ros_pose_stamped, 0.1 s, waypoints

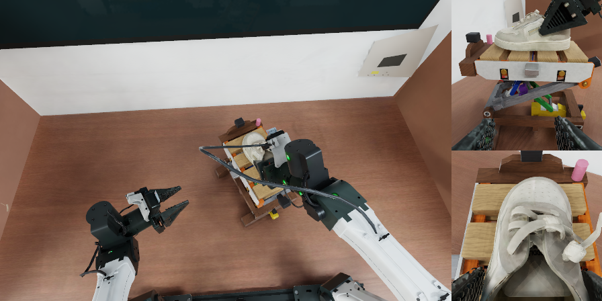R 352 -90 266, 72 30 -63, 38 -92 -1, 63. L 269 156 240, 47 -88 -4, -88 -47 0, 43. Camera 57 43 865, 48 -3 -88, -7 -100 -1
right_pose: {position: {x: 0.3518, y: -0.0905, z: 0.2663}, orientation: {x: -0.885, y: -0.175, z: -0.422, w: 0.087}}
right_gripper: {position: 0.0633}
left_pose: {position: {x: 0.2685, y: 0.1559, z: 0.2400}, orientation: {x: 0.617, y: -0.374, z: 0.594, w: 0.357}}
left_gripper: {position: 0.0433}

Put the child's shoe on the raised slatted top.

right_pose: {position: {x: 0.3508, y: -0.0904, z: 0.2633}, orientation: {x: -0.885, y: -0.178, z: -0.421, w: 0.086}}
right_gripper: {position: 0.0220}
left_pose: {position: {x: 0.2678, y: 0.1561, z: 0.2394}, orientation: {x: 0.616, y: -0.373, z: 0.595, w: 0.356}}
left_gripper: {position: 0.0431}
